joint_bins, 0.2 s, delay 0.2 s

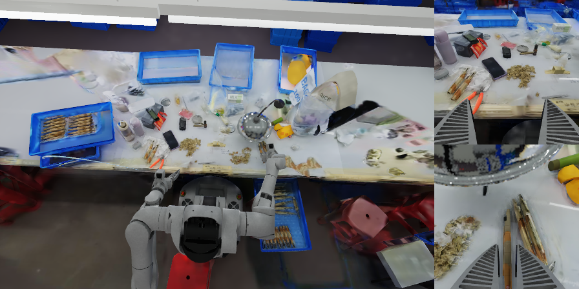R joints -70 -7 17 -72 -35 -46 46, 605 -370 53, 53 11 -84, 21 -98 0, 28. L joints 136 -1 -9 -155 -4 54 -7, 366 261 229, 76 -2 -64, 0 -100 3, 118. Camera -146 -40 1609, 46 1 -89, 5 -100 2

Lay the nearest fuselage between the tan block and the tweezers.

129 128 129 131 129 131 127 62 128 128 128 128 128 128 128 251
